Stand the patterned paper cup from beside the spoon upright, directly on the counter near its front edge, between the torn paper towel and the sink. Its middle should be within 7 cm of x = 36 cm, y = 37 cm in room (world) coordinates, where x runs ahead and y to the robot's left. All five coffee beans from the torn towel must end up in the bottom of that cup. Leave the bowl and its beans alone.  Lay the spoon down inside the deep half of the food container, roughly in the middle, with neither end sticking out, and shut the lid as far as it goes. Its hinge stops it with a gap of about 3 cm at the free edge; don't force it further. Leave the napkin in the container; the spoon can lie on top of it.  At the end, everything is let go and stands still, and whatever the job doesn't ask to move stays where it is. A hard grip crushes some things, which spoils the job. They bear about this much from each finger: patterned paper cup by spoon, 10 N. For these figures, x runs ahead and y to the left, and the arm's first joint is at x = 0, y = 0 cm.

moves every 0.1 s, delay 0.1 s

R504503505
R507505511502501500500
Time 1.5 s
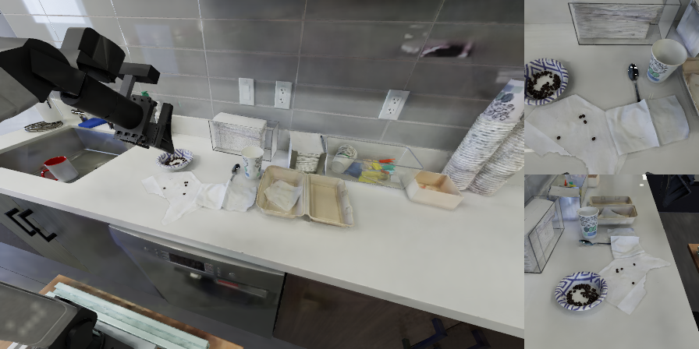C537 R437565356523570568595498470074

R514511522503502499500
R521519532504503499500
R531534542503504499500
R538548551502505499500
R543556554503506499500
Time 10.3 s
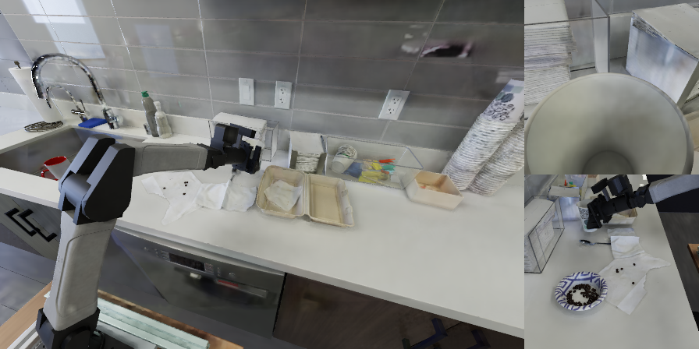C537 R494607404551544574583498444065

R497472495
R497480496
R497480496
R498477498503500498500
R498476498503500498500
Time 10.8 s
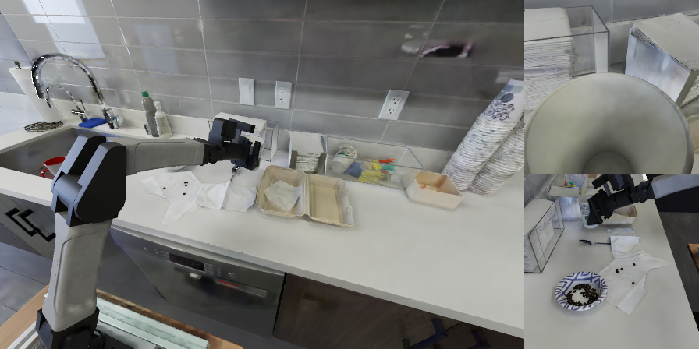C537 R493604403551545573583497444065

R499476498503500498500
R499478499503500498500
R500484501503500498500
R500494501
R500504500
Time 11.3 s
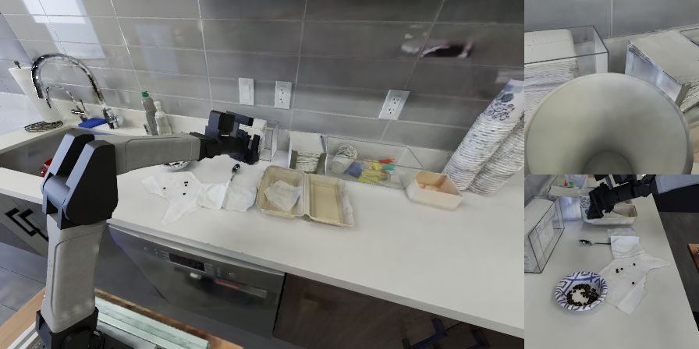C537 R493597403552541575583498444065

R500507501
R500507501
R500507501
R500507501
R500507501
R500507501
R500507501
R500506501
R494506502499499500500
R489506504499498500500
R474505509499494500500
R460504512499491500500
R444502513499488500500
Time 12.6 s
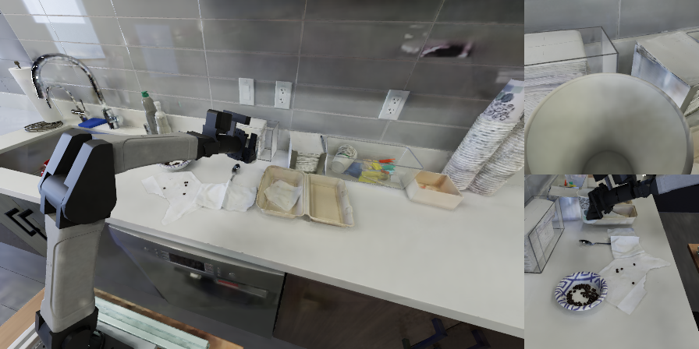C537 R489598405550542576584498446065

R434494513501486499500
R429484510503484498500
R429475509505484498500
R431473506506484498500
R432476504506484498500
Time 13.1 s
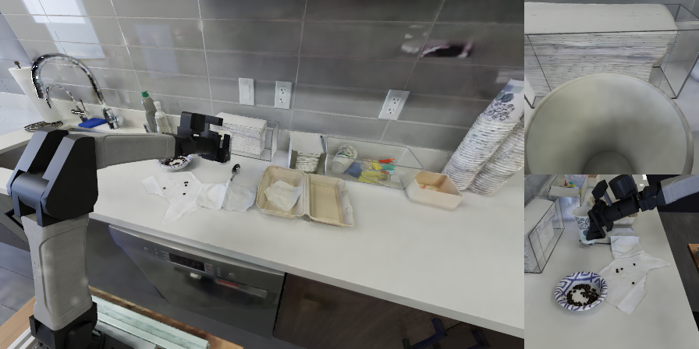C537 R461602410533546582593498463065

R431484500504484498500
R430488498503484499500
R429490495503484499500
R430490492504484499500
R431489489504484499500
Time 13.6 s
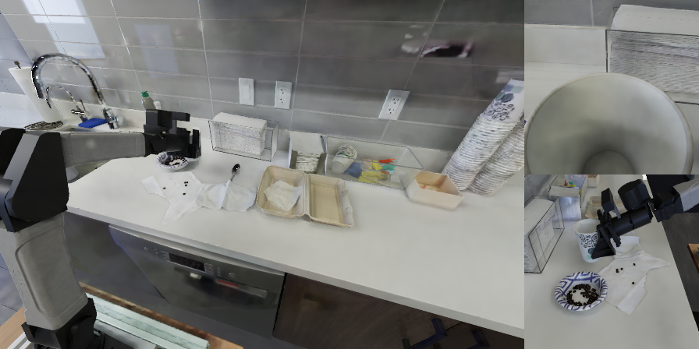C537 R431600411515545588599498484065

R432489487505484499500
R433489485505484499500
R433491482505484500500
R434491479505484500500
R435492476504484500500
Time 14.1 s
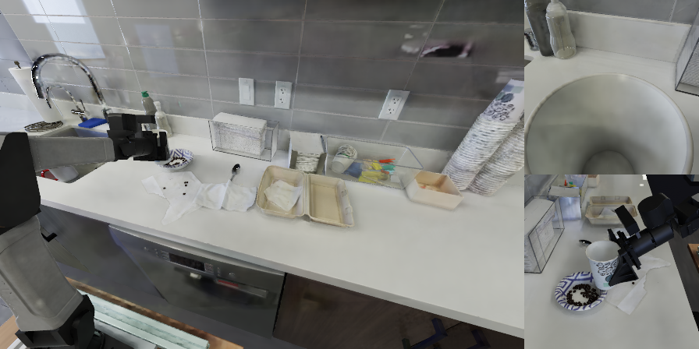C537 R401601405495545589600498506065

R437492473504484500500
R438493470505484500500
R440494466505484501500
R441495464504484501500
R444496463504484501500
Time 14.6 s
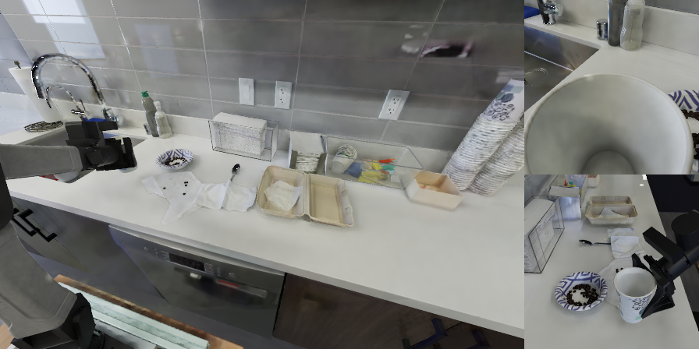C537 R374604393475545586596498529065

R447497462504484501500
R457505465504487501500
R466512470504489501500
R482519483504493502500
R494522493504497502500
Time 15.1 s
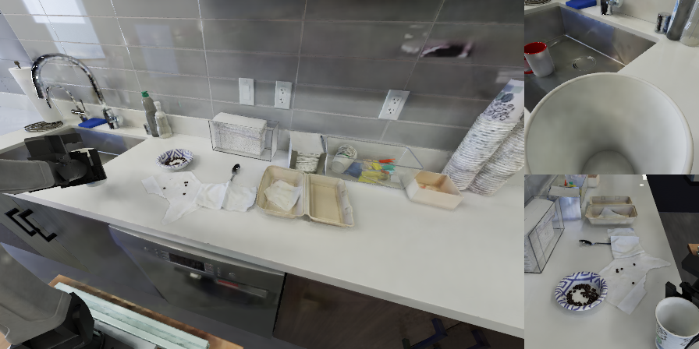C537 R354609378459545579588498547065

R499517500505499502500
R499516503504499502500
R500516503
R500517502
R501513501
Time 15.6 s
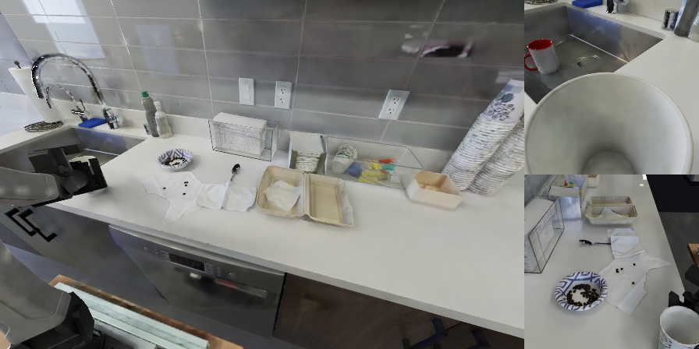C537 R353615377457542580588498548065

R501510501
R502508500
R502509500
R502510499
R502511499
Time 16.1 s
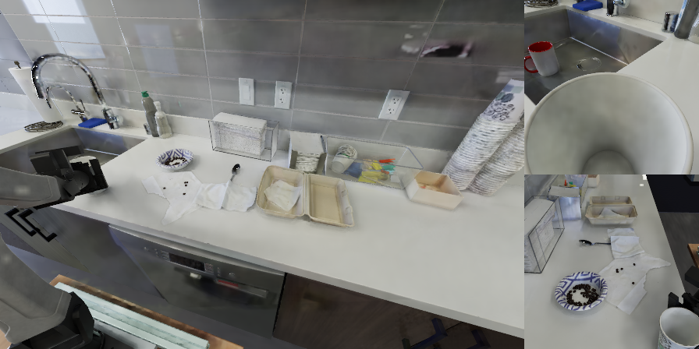C537 R352615377457540581588498548065

R502510498
R501506499
R501505499
R501505499
R502504498
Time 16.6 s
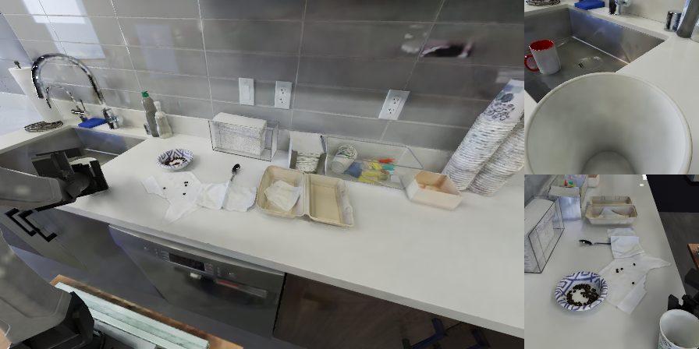C537 R352616377456540580587498549065

R502504498
R502504498
R502504498
R502504498
R502504498
R502504498
R502504498
R502504498499501499509
R502504498499501499509
R501502499499501499506
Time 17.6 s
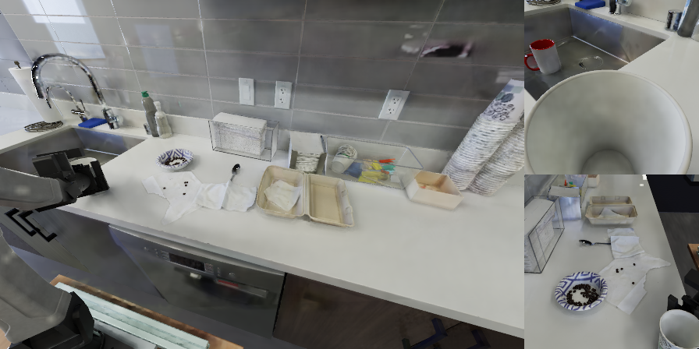C537 R353618377456541580587498549071

R499495503
R497491505
R497490505503500501500
R497490505503500501500
R497490505503500501500
R497490505503500501500
R498490505503500501500
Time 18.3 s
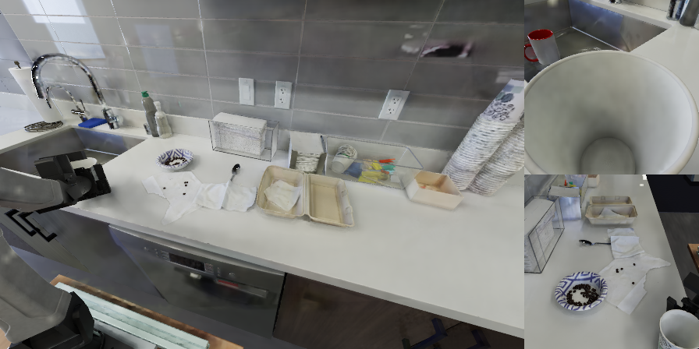C537 R353620375457544579587498549074

R499492505
R499495503
R499496502
R499497501
R500497502
R500498501
R500498501
R500498501
R500498501
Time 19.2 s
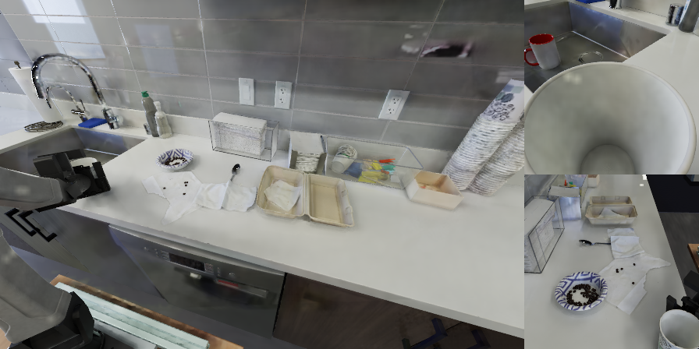C537 R353618376456542579587497549074

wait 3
R503497496
R505495492
R510491482
R515486472
R520486463
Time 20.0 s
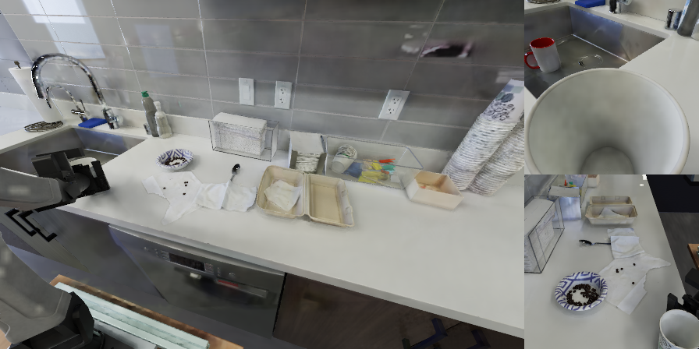C537 R353616376456540580587497549074

R522492459496500498500
R522498460490500495500
R521502462486500493500
R521504465483501491500
R520501468481501490500
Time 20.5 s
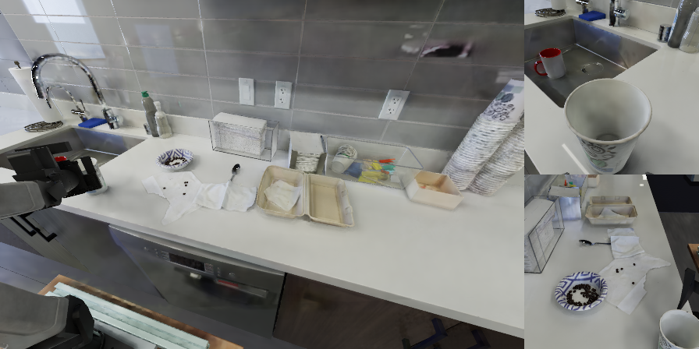C537 R359605365456539581587497549074

R522496478481503490495
R525494485480504490495
R532499498478508490490
R536507507476510489490
R538519513472511489490
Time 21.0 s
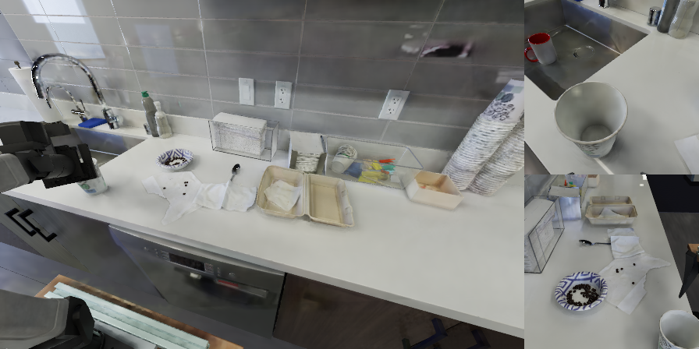C537 R366596366464553577590497544060

R539527512470511489490
R542528508469511490490
R542525506470511491490
R544523502471512493495
R544523499471512494490
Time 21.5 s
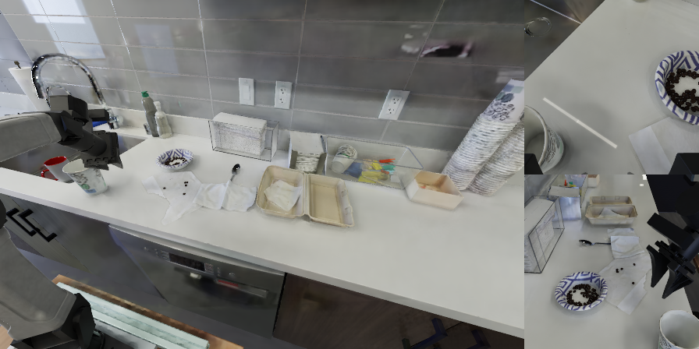C537 R381597380482573566596498529037

R546525494470512495490
R547525491470512495490
R547527486470512496494
R547528481469512497490
R544532477469511498500
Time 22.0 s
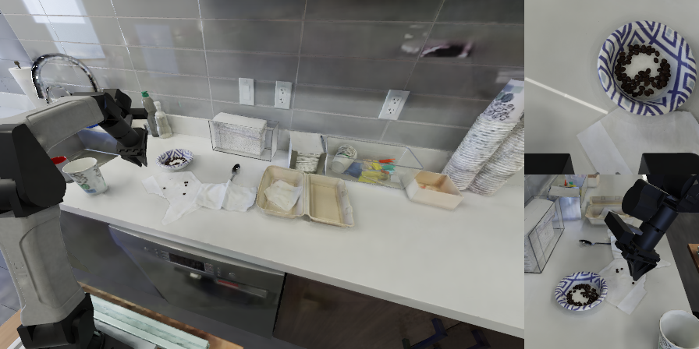C537 R399601388496588548599498512015

R540536474469511499500
R526535472473507500500
R513530473477504501500
R503519475483502501500
R498510481489501501500
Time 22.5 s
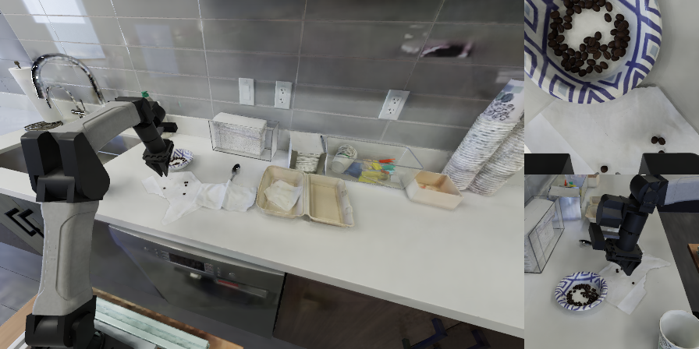C537 R413611386501597525600498501015

R497506484492500501500
R497505487493500501500
R497505487493500501500
R497505488494500501500
R497505490495500501500
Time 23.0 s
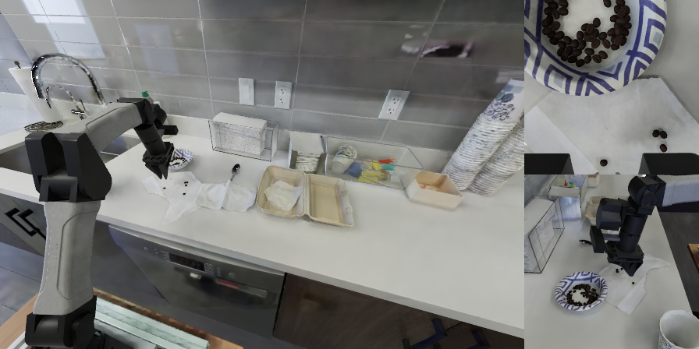C537 R413612383501598521600499501015

R497504493496500501500
R498504495497500501500
R498504497
R498504500
R498503500
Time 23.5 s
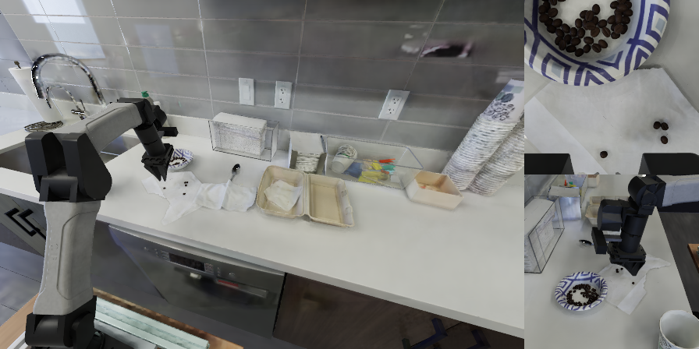C537 R413612381501598517600499501015

R499503500
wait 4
R497508501498500500500
R496514501497500500500
R496518502496500500500
R498517502496501500500
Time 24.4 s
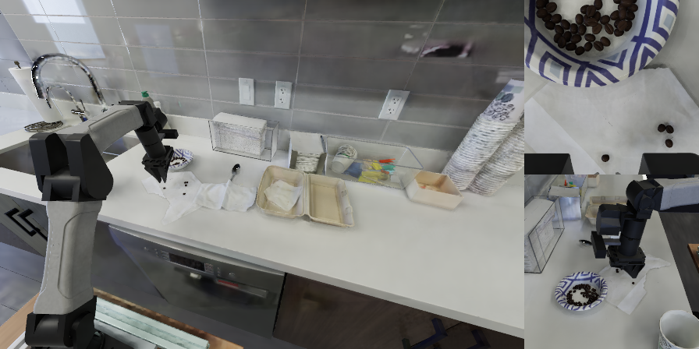C537 R412615381501599515600499502015

R499513502497501500500
R500509502
R500505502499501500500
R500505502
R501507502499501500500
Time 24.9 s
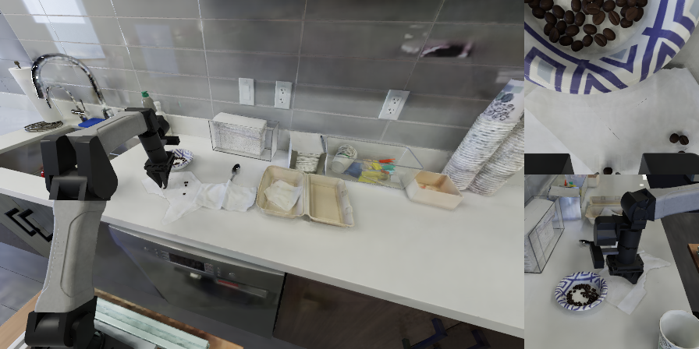C537 R412620381501600510600499502015

R500505502
R500505502
R500504502
R501503502
R500502503
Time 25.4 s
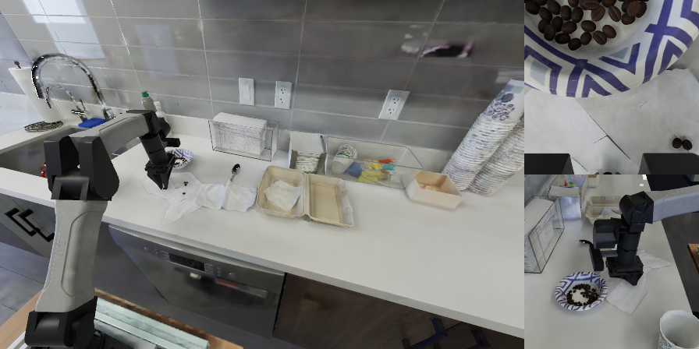C537 R412622381501600508600499502015

R500502503
R501502503
R500502503
R500502503
R500502503
R501502503
R501502503
R501502503
R501502503
R501502503
R501502502
R501502502500500500495
R501501502500500500495
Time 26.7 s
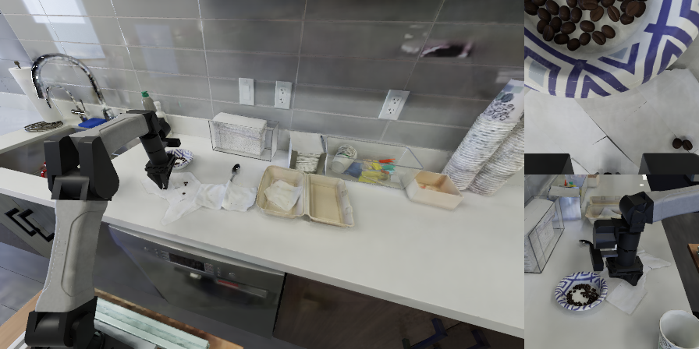C537 R412622381501600508600499501015

R501501502500500500493
R502501502500500499495
R502501502500500499495
R502501502500500499495
R502501502500500499495
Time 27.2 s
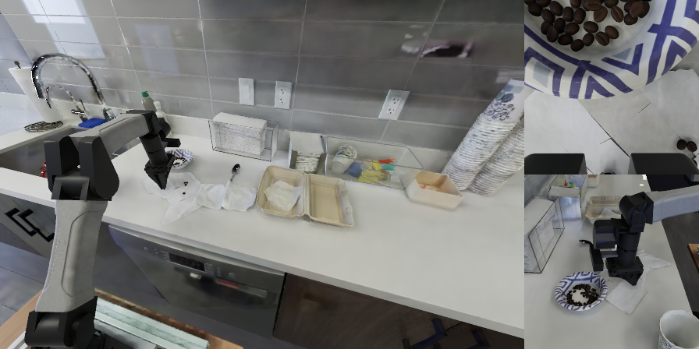C537 R411622381499600508600500501006

R502501501500500499495
R502501500500500499505
R502501499
R502501500
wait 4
R501495500501500499500
R501489500503500499500
R501473500507500499500
R501456501512500499500
R491438501517498499500
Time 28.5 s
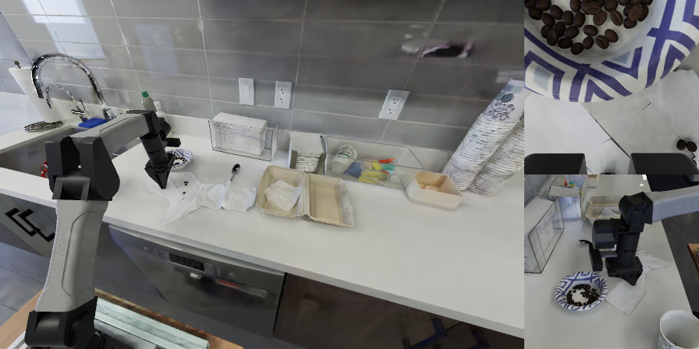C537 R411622382500600509600500501006

R479421501522495501500
R460408497525490503500
R446404495526486504500
R438409491525484505500
R436417489524483506500
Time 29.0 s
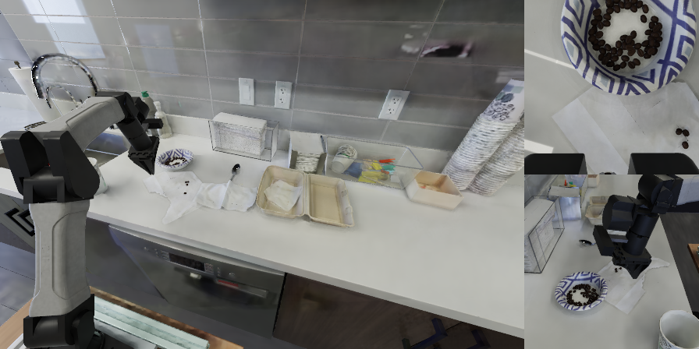C537 R401605384500596529599497510006

R434428486521483506500
R431436485518482507500
R428448484515481507500
R427459482512481507500
R434471481509482506500
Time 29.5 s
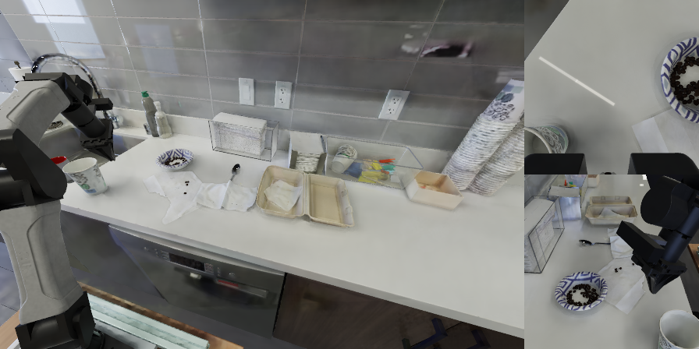C537 R373592383488589544594497533006

R442477481506484505500
R458480485505488505500
R472482488504491504500
R486483490502495504500
R494482491502496503500
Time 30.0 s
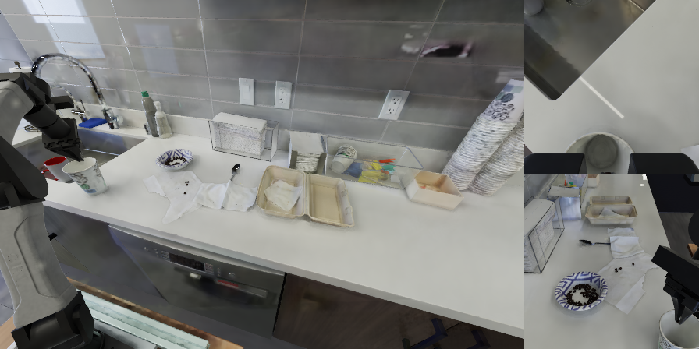C537 R354590379479586546588497547006

R497482492501497503500
R497481491502497503500
R497480490502497503500
R498481489501497503500
R498481489501497503500
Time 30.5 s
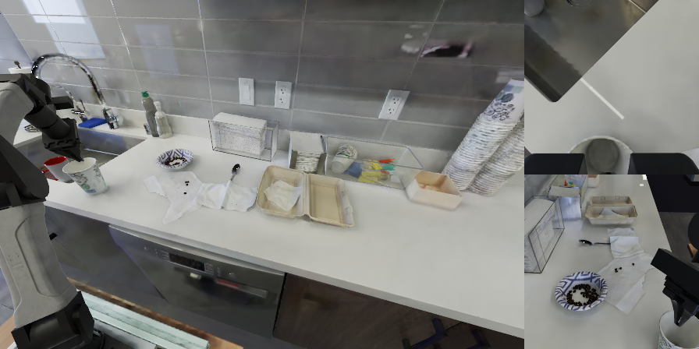C537 R353591380479586546588497548006

R499482489501497503500
R500486489500498502500
R501489490
R501490492
R501492496
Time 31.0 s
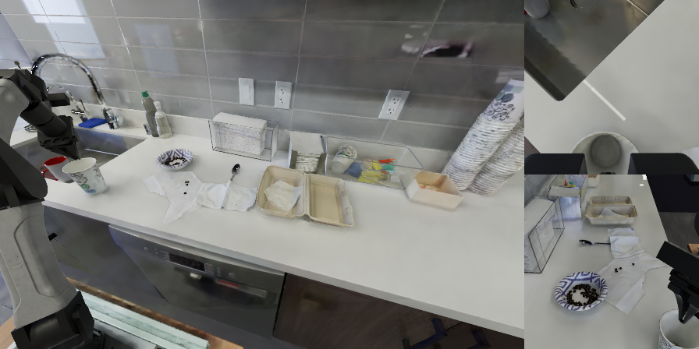C537 R353588378477586546587498549006

R500496499
hold
hold
R500502501
hold
hold
R500502501
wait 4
R500506502499500499500
R499511502498500498500
R499523503495500497500
R498536504491500495500
R498547505489500493500
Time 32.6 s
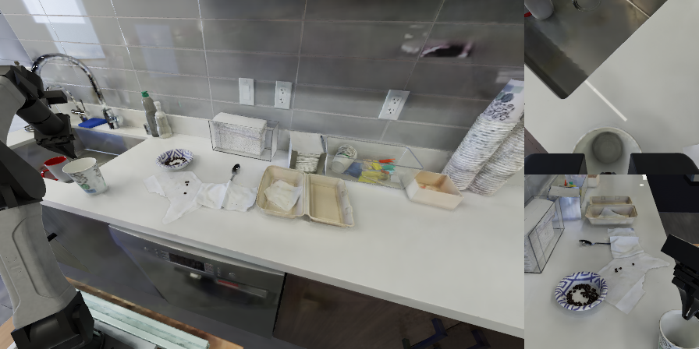C537 R353586377476586546587498549006

R498556505486500492500
R498555504486500492500
R500548501487500493500
R500536500490500494500
R500528500493500496500
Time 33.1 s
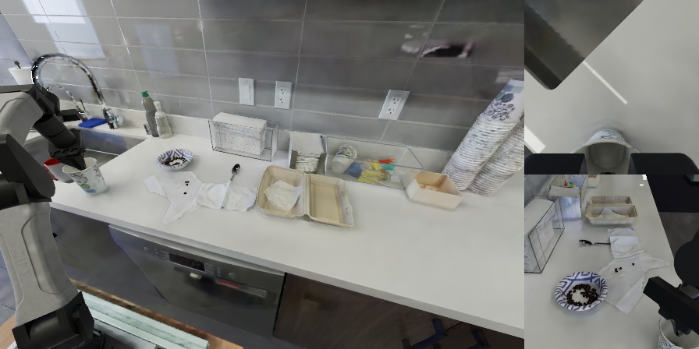C537 R352600378482592535587498550006

R500521501495500497514
R500520501495500497511
R500520501495500497506
R500520501495500497500
R500520501495500497500
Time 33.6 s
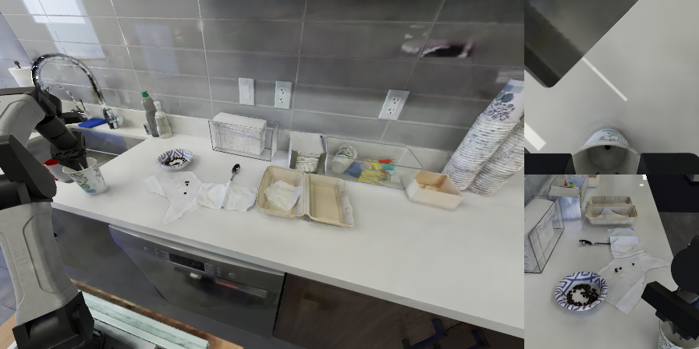C537 R352602378482592534587498550014

R500520501495500497500
R500517500496500497500
R501510499497500498500
hold
R500497500
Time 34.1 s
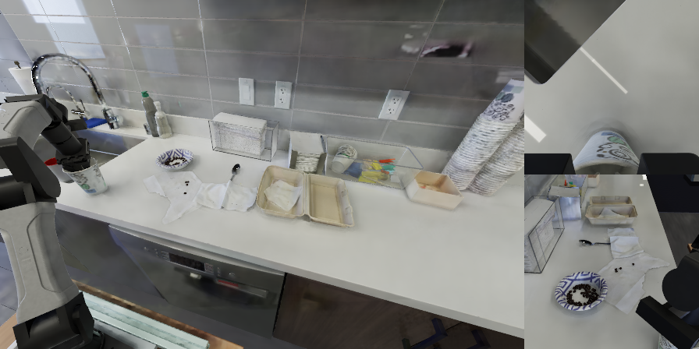C537 R352607377485594529587498550015

R500497501
hold
hold
hold
hold
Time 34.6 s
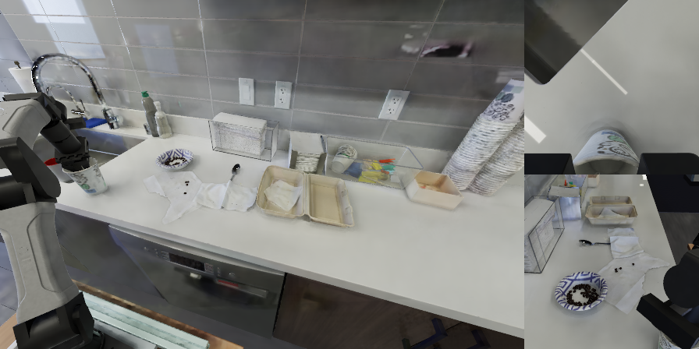C537 R352606378485594530587498550015

R500496500501500501500
R500490500503500502500
R500474500507500504500
R501458499511500506500
R502440497515500508500
R503424494519500511500
R518426498519503510500
R532438503516507508500
R550465511510512505500
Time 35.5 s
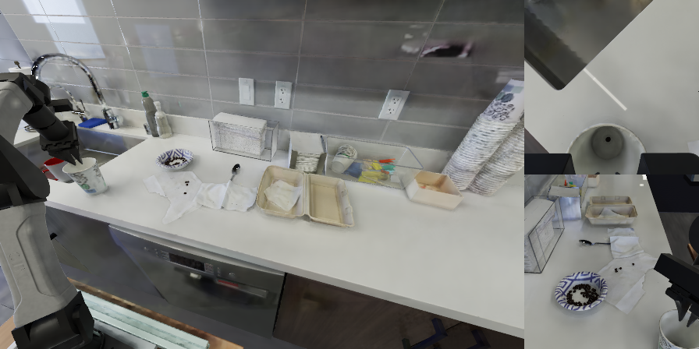C537 R354589376478588542587498549015

R566488519504517502500
R574502517499519500500
R572504514499518500500
R568504508498517500500
R566506504498517500500
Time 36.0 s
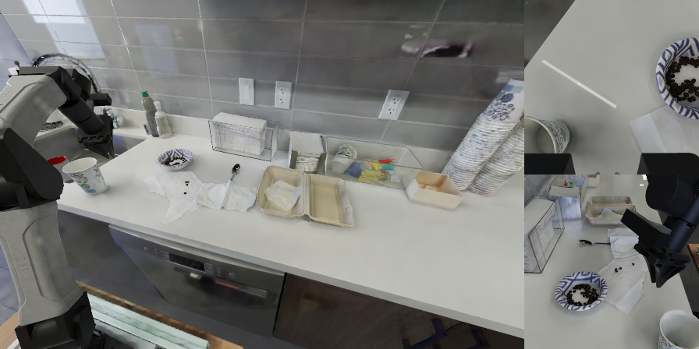C537 R381589382489589544596498528015

R566507500497517500500
R566513496495517499500
R564516493494516500500
R563522490493516500500
R561528485490516500500
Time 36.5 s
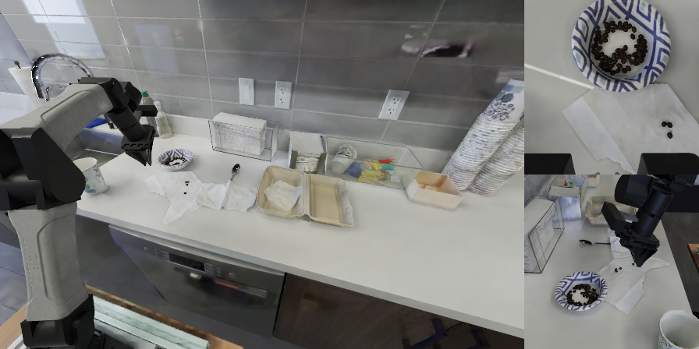C537 R408597382500593536600498505015

R560532483489516501500
R551534484489514501500
R543538483488512502500
R527535487489508502500
R515528491492505502500
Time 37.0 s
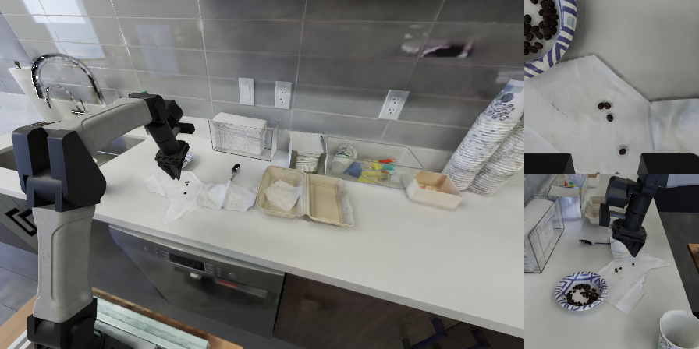C537 R430608376505597522599499484015

R505517495495502501500
R502510495
R502506496
R502505496
R502505496
R502505496
R501505497
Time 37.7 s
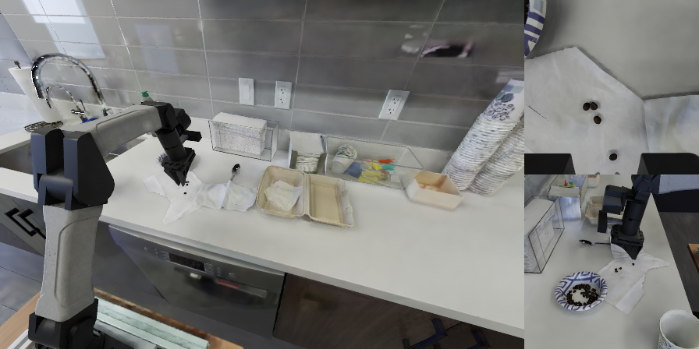C537 R432612375504598517598499482015

R501503498
hold
hold
R501499502
R501498502
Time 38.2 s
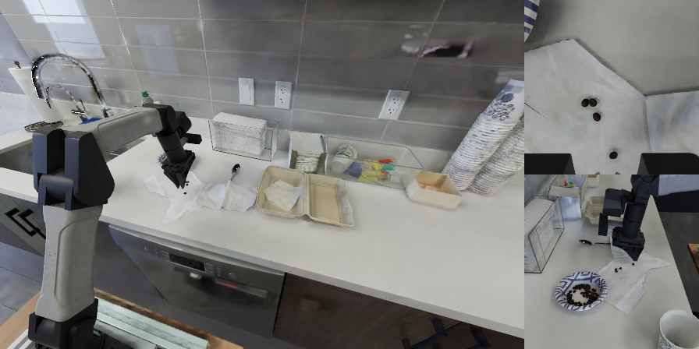C537 R432614374504599515598499483015

R501498502
R501499502
R501499502
R501499502
R501498501
R500498501
R500498501
hold
R503502501
R507505501499500500500
R506508501
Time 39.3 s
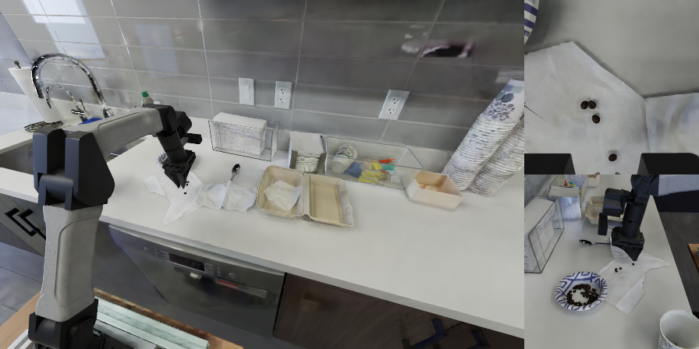C537 R432614374504599516598499482015

R504510500497500501500
R501514500496499501500
R500518500495498501500
R500519500495498501500
R500518500495498501500
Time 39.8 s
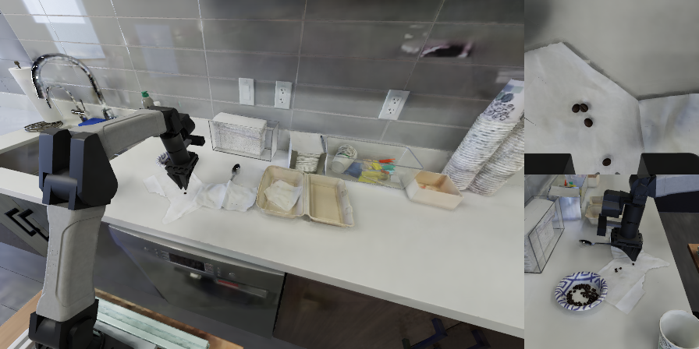C537 R434616374504599514598499481015

R500516500495498501500
R500516499495498501500
R499516499495498501500
R499512500497498501500
R500510500497498501500
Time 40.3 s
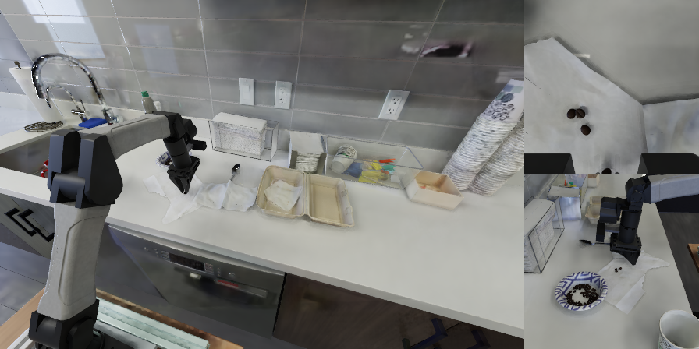C537 R434620374503599511598499481015

R500510500497498501500
R500509500497498501500
R500509500497498500500
R500507500
R500506500
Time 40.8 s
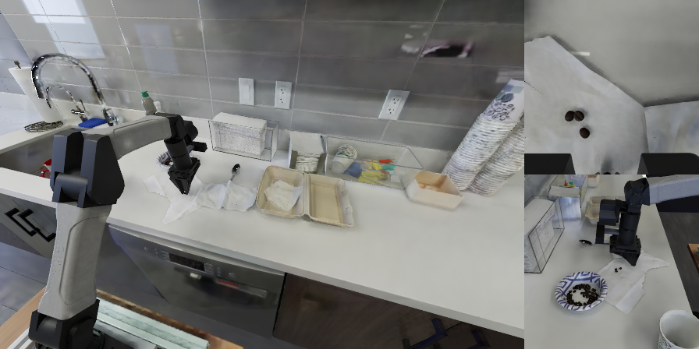C537 R434621374503600509598499481015

R499506500
R499505500
R499502500
hold
R500501500500500501495
